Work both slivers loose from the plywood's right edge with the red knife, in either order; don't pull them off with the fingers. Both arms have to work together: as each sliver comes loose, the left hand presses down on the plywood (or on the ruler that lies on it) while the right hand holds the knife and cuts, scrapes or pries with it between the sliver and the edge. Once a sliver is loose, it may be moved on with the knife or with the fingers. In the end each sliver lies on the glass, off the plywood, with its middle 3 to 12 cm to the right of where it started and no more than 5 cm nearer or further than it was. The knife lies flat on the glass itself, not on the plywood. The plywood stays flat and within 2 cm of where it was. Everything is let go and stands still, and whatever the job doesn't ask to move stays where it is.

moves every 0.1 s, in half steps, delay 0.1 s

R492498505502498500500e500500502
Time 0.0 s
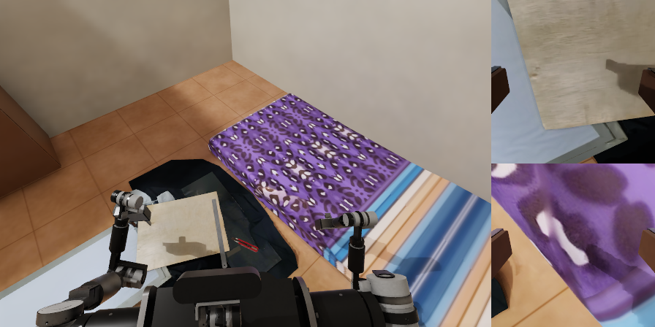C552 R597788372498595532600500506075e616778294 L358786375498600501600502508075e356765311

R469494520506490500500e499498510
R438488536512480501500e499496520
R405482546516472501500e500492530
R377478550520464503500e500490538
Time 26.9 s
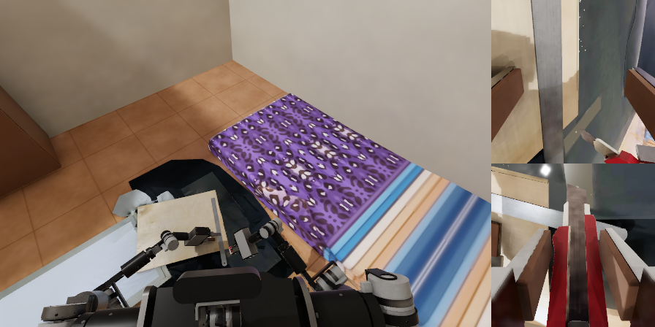C552 R475820351444583499536523409027e577779296 L453827373576561520559421515059e342772293

L500500500500500500500
L500500500
L497498512
L493496520
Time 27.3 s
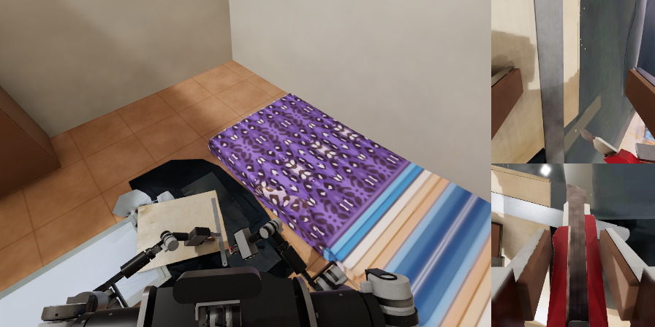C552 R475820351444583499536523409027e577779296 L453827373576561520559421515059e342772293

L495500524
L497498514
L500498504
hold
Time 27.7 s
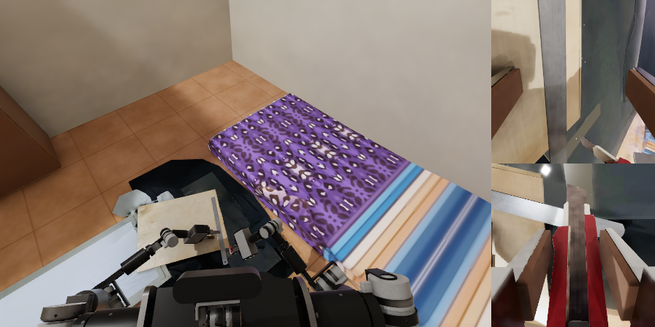C552 R475820351444583499536523409027e577779296 L452827376576561520559421515059e342771295

hold
L500500500
L500502500
L500504500
L498504500
L498504498
L498506498
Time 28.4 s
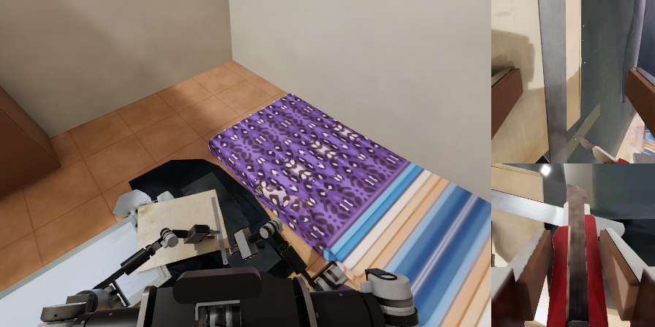C552 R475820351444583499536523409027e577779296 L452827376577561521559421515059e342771295

L498506498
L498504498
L498504498
L498504498
L498504498
L498504498
L498504498
L498504498
L498504498
L498504498
L498504498
L498504498
L498504498
L498504498
L498504496
L498504494
L498504494
L498504494
L501504492
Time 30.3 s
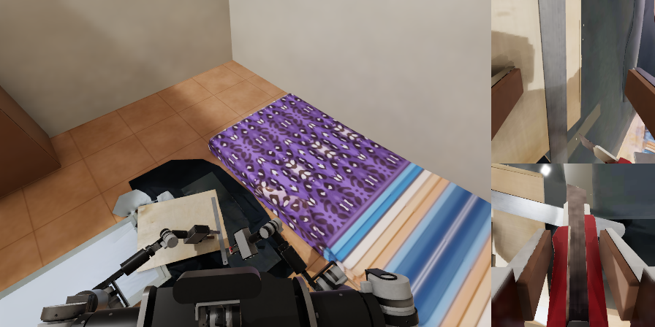C552 R475820351444583499536523409027e577779296 L452827376577561521559420514059e342771294

L501504492
L501506492
L498506494
L498504496
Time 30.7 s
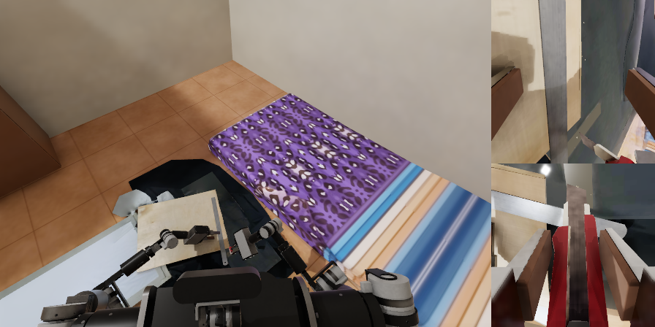C552 R475820351444583499536523409027e577779296 L452827375577561521559421514059e342771294

L500504496
L500504496
L498504496
L498504496
L500504496
L500504496
L500504496
L500504496
L498504496
L498504496
L500504496
L500504494
L501504492
L501506492
L501506492
L501504490
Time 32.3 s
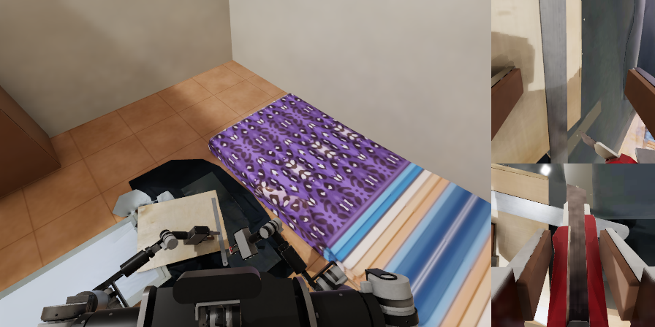C552 R475820351444583499536523409027e577779296 L452827375577561521559420514059e342772293

L499504490
L499504492
L501504492
L500506494
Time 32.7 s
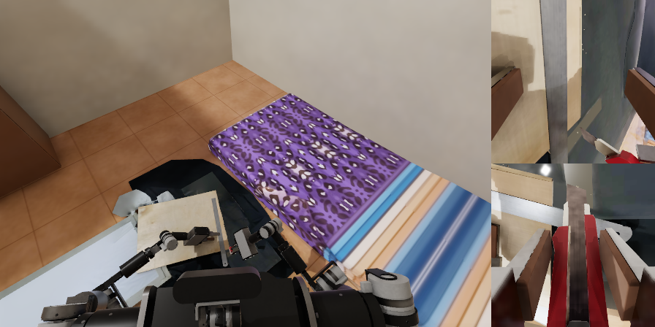C552 R475820351444583499536523409027e577779296 L452827374577561521559421514059e341772292

L501506492
L501504492
L499504492
L499504492
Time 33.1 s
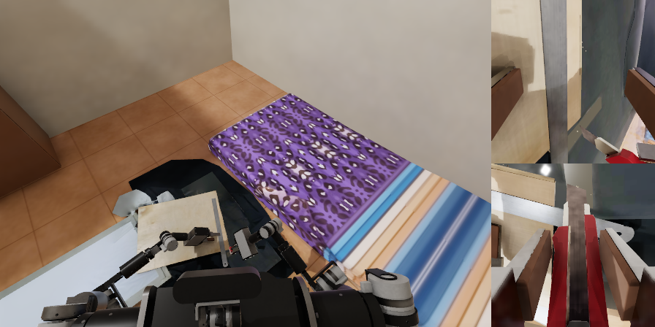C552 R475820351444583499536523409027e577779296 L452827373577561521559420514059e341772292

L501506492
L500506494
L501504492
L501504490
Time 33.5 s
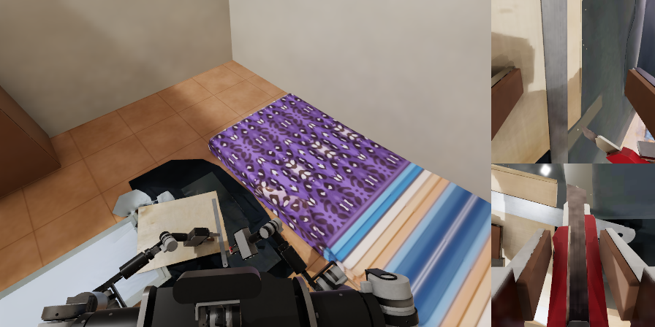C552 R475820351444583499536523409027e577779296 L452827373577561521559420514059e341772291

L498506494
L498506496
L498506496
L498506496
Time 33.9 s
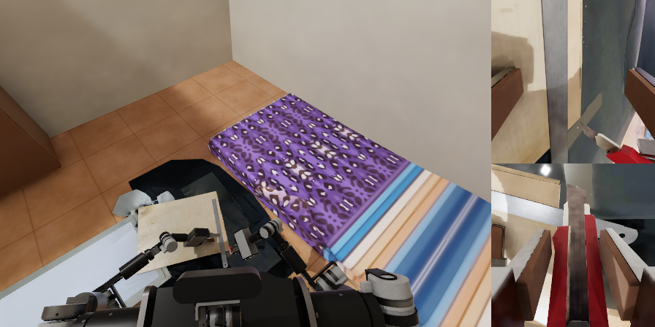C552 R476820351444583499536523409027e577779296 L452827372577560521559420514058e341772291

L498506496
L498506496
L498506496
L498506496
L498506496
L498506496
L498506496
L498506496
L498506496
L498504496
L498504496
R500500502 L498506496
R500502504 L498506498
R498502504 L498506498
R498502504 L498506496
R500502504 L498506496
R500502504 L498506496
